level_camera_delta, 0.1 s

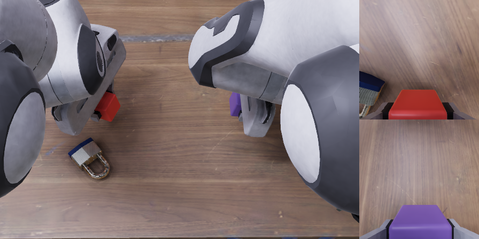R 120 790 517, -18 98 -3, -2 3 100, 41. L -151 810 528, 17 98 -4, 40 -3 91, 41. Camera 879, 0 85 52, 100 0 0

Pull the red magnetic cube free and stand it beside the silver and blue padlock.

R507546526503500480459 L474523517505509520459
